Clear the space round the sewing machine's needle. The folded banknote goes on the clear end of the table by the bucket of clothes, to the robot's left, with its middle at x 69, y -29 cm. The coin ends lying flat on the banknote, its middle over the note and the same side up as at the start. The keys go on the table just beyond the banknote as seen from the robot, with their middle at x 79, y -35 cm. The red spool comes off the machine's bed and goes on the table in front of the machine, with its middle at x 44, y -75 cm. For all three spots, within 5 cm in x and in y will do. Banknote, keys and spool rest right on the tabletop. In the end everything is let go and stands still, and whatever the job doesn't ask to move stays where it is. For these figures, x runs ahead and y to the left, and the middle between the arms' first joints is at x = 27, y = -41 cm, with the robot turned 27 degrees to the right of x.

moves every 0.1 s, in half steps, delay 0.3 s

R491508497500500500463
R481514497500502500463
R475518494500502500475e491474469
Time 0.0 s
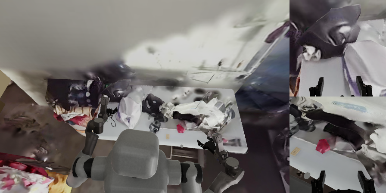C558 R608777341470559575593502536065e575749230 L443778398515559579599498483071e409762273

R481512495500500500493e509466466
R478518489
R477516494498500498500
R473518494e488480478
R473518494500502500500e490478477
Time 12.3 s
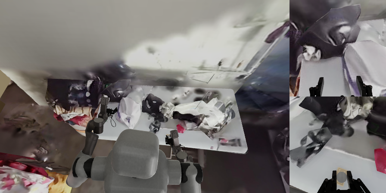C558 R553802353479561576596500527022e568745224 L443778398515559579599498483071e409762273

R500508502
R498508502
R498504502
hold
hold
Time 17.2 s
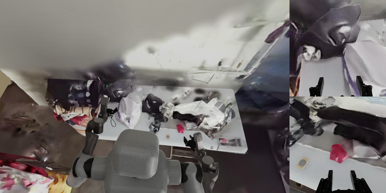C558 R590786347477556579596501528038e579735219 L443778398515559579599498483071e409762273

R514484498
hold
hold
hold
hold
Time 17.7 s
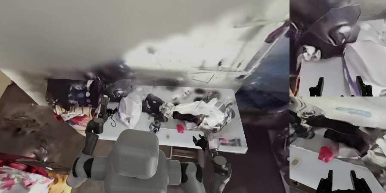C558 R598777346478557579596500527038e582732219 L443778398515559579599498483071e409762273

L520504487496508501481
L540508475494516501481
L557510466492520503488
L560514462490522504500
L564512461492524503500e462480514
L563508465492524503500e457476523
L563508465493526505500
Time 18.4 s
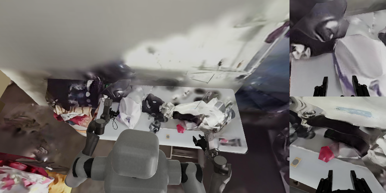C558 R598777346478557579596500527038e582732219 L453780392524564573596498471053e406761274

L563508465493526505500
L539506479494514503500
L541504481494514503500
L556506472495520505500e477484542
L567510466493526505500e474478553
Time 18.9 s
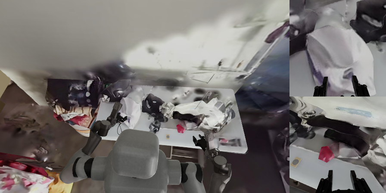C558 R598777346478557579596500527038e582732219 L468783383535570563588498453053e400758280

L562510471493526509500
L566510471493526507500
L568508470495524505500e503492554
L566510473495524507500e497480567
L565510475495526509500
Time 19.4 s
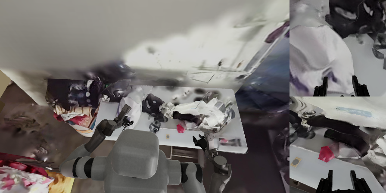C558 R598777346478557579596500527038e582732219 L485786374544576549576498435053e399755292

L563510477495524509500
L565510477495524509500
L567510477495526509500e518468584
L563510479495526509500e524466581
L564508483498524511500
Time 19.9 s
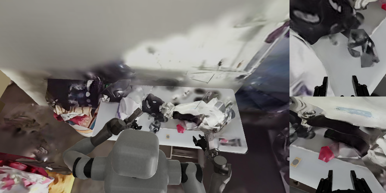C558 R598777346478557579596500527038e582732219 L500788368547581536562498421053e402752306

L568510481498524511500
L566510481497526509500
L564510483497526509500
L566512485500524510500
L566512483500524510500
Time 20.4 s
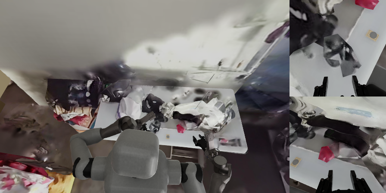C558 R598777346478557579596500527038e582732219 L517792361547585521543498410053e411745324

L566512483498524511500e565446564
L565514487500526512500e571436563
L561512492502524512500
L560514492502522510500
L556514493501520508500e573438536
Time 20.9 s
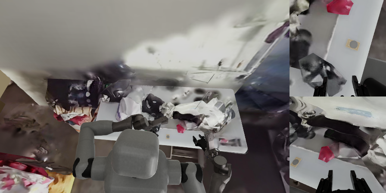C558 R598777346478557579596500527038e582732219 L533795356543590508522498402053e426735339

L546512496501518508500e566434532
L533510503503514508500
L525506502503510506500
L522506498501508504500e538462510
L520506501503506504500e534460509
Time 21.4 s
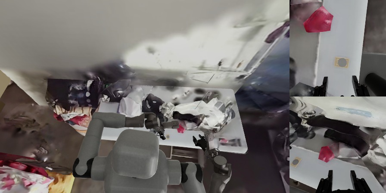C558 R598777346478557579596500527038e582732219 L546798354538592501506499400053e442722347

L513506506505506503500
L512506500500506502500
L512506500500504502500
L514506500502504502500
L514506498500506502500e527478502
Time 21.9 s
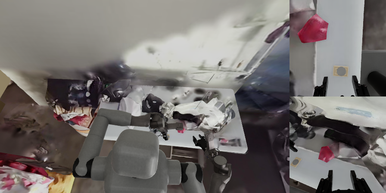C558 R598777346478557579596500527038e582732219 L550800353536593499500499400053e450716349

L508502501e518480501
L501500508
hold
hold
hold
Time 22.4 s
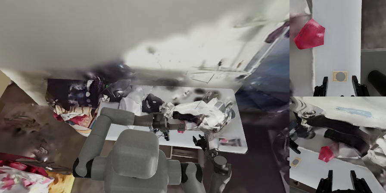C558 R598777346478557579596500527038e582732219 L553801353535594499497500400053e454713349

hold
L504504497500504500500
L506510497500506500500
L506512499502508500500
L504508499
L502510500
L502512500500502500500
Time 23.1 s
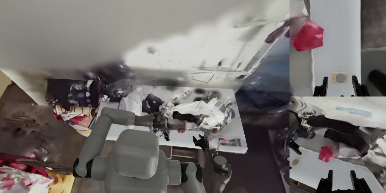C558 R598777346478557579596500527038e582732219 L554802352535594497493500400053e455713349

L502514498498504500500
L502510498
L500508500
L500506500
L500506498
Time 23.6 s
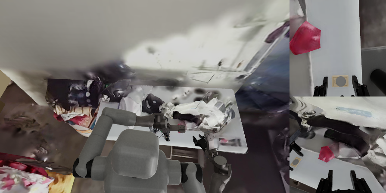C558 R598777346478557579596500527038e582732219 L554805352534594496490500400053e456713348

L502506498e499516496
L502506498e499518496
L501506496
L500500500
hold
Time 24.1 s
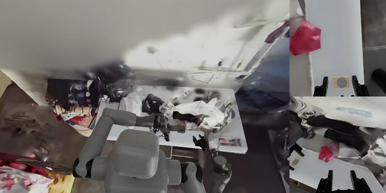C558 R598777346478557579596500527038e582732219 L555806352535594497490500401053e457714348

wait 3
L500504500500500500494
L500506500500500500494
L500504500500500500487
L500504500500500500487
L498504500500500500487
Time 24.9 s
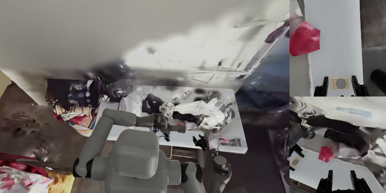C558 R598777346478557579596500527038e582732219 L555806352535594496490500400046e457715348

L498504500502500500487
L498504500502500500487
L498504498500500500487
L498504498500500500504
L498504500
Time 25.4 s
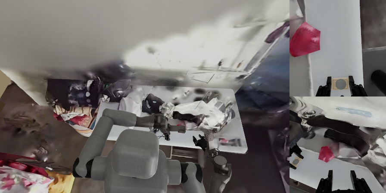C558 R598777346478557579596500527038e582732219 L555806352535594497490500400037e457715348

L498504500
L498504498
L498504498
L498504500
L498504500
L498504498
L498496498
L498488500
L498474500
L498462502
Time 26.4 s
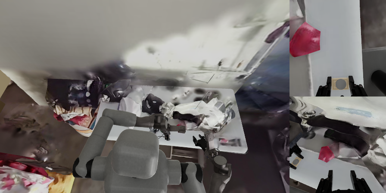C558 R598777346478557579596500527038e582732219 L555806352535594497490500400037e456715348

L500474502
L500490502
hold
hold
L473492498
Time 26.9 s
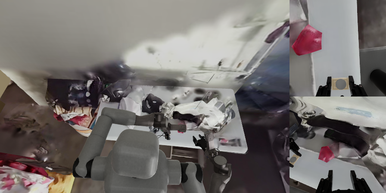C558 R598777346478557579596500527038e582732219 L555801352535594497490500400037e453712349

L450484494
L434482495
L430484491
L426486492
L455490495
L455492497500498500500
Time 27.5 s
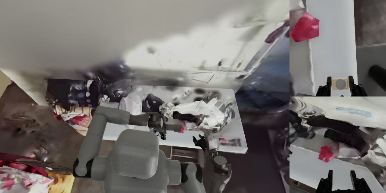C558 R598777346478557579596500527038e582732219 L543798350535594497490500400037e444711350

L439492496e447468501
L424490496e437460498
L447492501
L449496498
L439494496
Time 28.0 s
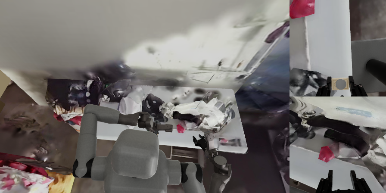C558 R598777346478557579596500527038e582732219 L528796349535594497491500400037e429707350

L425494498500498502500
L449496500
L449496500e459472487
L439496498e446468481
L423496503500498500500
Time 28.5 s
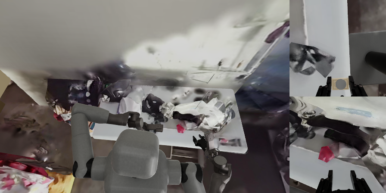C558 R598777346478557579596500527038e582732219 L514795349534594498492500400037e416702347

L449498500
L450498502
L437498500
L424498505
L450498502
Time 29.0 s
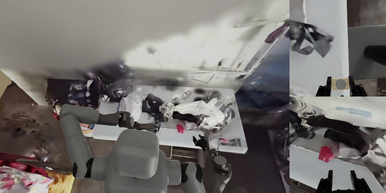C558 R598777346478557579596500527038e582732219 L498794349535594497492500400037e403696341

L450498504500496500500
L438498504
L424500507
L450500504
L450500504e463502460
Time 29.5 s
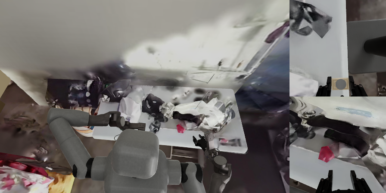C558 R598777346478557579596500527038e582732219 L484794350535594498493500400037e393693333

L438500506e455506449
L426502508
L452502506
L451502510500496500500
L439504510
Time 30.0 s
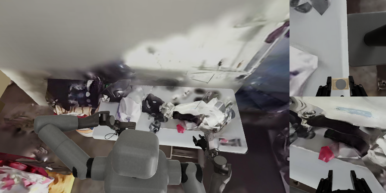C558 R598777346478557579596500527038e582732219 L468794351535594497493500400037e382692322

L425506514e463518435
L449502511e474522452
L451504510
L441508510500498500500
L426510516
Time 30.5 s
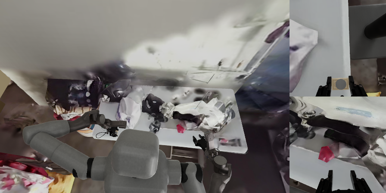C558 R598777346478557579596500527038e582732219 L454795354534594498495500400037e375692310

L451506512
L450510514e489516469
L445514513500498500500e489518469
L441518512
L453514508
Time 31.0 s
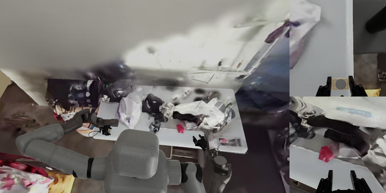C558 R598777346478557579596500527038e582732219 L441797356534594498494500400037e372695302

L470508505
L480516503
L486520502
L484522501
L488518500
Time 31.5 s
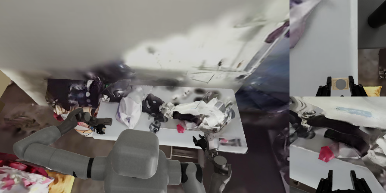C558 R598777346478557579596500527038e582732219 L431800359535594499497500400037e370697298

L490516500
L494512501
L496514501
L500516498
L501514496
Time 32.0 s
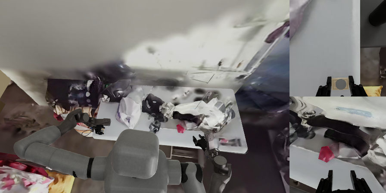C558 R598777346478557579596500527038e582732219 L428804359534594499497500400037e371697299

L502508498500500498519
L500502500500500498519
L500502498500500500513
hold
hold
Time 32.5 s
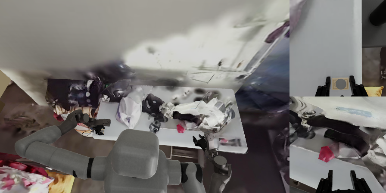C558 R598777346478557579596500527038e582732219 L428806359535594499497500400054e371698300

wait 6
L502476500
L504454499500504500500
L527444514503518504500
L546448521503532508500
L561458522506540509500
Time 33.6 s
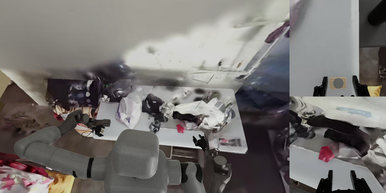C558 R598777346478557579596500527038e582732219 L428802358534594497496499400055e371697301

L560470520506540509500
L562478518504540510500
L560480518506538509500
L558484521506538509500e537492563
L558486519505540507500
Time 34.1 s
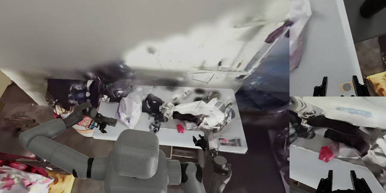C558 R598777346478557579596500527038e582732219 L441794361524596490465499406055e376694311

L560490516507540507494
L558490517507538507494
L560490516507538507487
L558490519507538507487
L560492516507540507487
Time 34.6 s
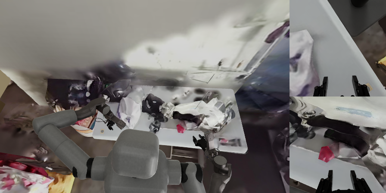C558 R598777346478557579596500527038e582732219 L454792365514598489436500423050e386691327

L558494519509540507487e565474548
L560494518511538506487e566472544
L556496519511538506487
L558496517509538505487
L558498517509538503488
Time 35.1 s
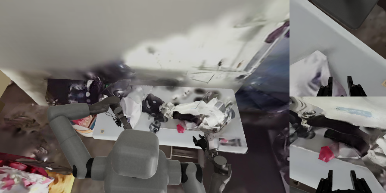C558 R598777346478557579596500527038e582732219 L469791369504600493414500449027e400688338

L560498516511538502490
L559500514511538502492e561486522
L561502514510540500494e562486520
L556502519511540502500
L556502517511538502500
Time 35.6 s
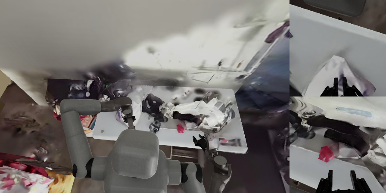C558 R598777346478557579596500527038e582732219 L483791372500600501402501481005e414686346

L559504514512536500500
L561506512510536498500
L561508512508538499500
L559508514510538496500
L559510512510538496500
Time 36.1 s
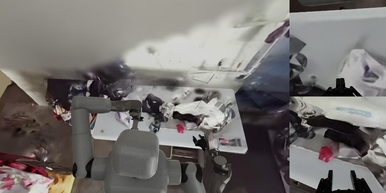C558 R598777346478557579596500527038e582732219 L498792377502599511402500519000e428685350

L559514511510536496500
L557516511508536497500e529532505
L533510505504522497500e513530504
L531512503501516496500
L534514507503520495500
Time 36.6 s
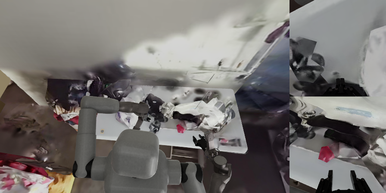C558 R598777346478557579596500527038e582732219 L511796381510598518413499550000e436689351

L532514507504518497500
L525512504504514499500
L514506502502508500500e500524502
L510508500500506500500e496528501
L512510500500506498500
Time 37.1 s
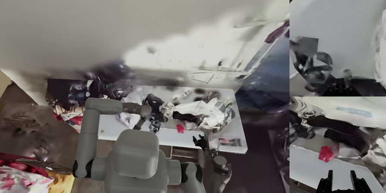C558 R598777346478557579596500527038e582732219 L518798382515597519421500561000e439693352

L512510502502506498500
L512508500502506498500
L512510502500506498500
L512510502500506500500e502524500
L506506501e498522500
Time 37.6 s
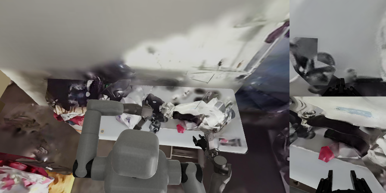C558 R598777346478557579596500527038e582732219 L520801383517597519425500566000e440698352

L506500497
hold
L500498502
hold
hold
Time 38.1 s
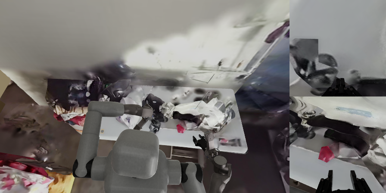C558 R598777346478557579596500527038e582732219 L522802382517597519426500568000e441701352

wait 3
L501502506500504500500
L502506510500508500500
L504510510500508500500
L503512508500508500500
L503512508500508500500e500522498
L503512508500508500500e500524498
L504514501
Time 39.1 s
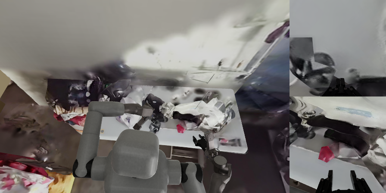C558 R598777346478557579596500527038e582732219 L522803385519596518430500571000e441702352

L500514502
L502510498
L504506497
L504504497
L502506500e495520497
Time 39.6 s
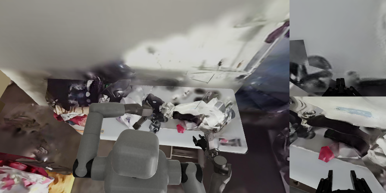C558 R598777346478557579596500527038e582732219 L522806386519597518432500574000e441706351

L502506500e493524497
L501506496
L500506498
L500506500
L500500500
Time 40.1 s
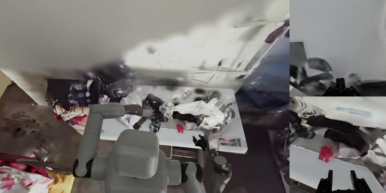C558 R598777346478557579596500527038e582732219 L522808386519597518433500574000e441708351

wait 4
L501500494
L502500488
L502500488
L502500488
L502500488
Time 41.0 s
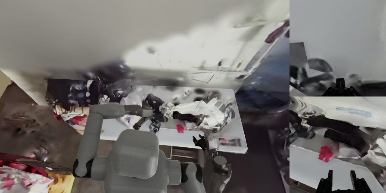C558 R598777346478557579596500527038e582732219 L522808385519597518433500574000e441709351

L502500488e489516498
L502500488e489518496
L503500483
L502500486
L502500488
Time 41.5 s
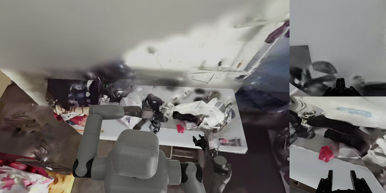C558 R598777346478557579596500527038e582732219 L523808382519596518433500574000e439710351

L502500488
L502500488
L502500488
L502500488
L504500487e493516497
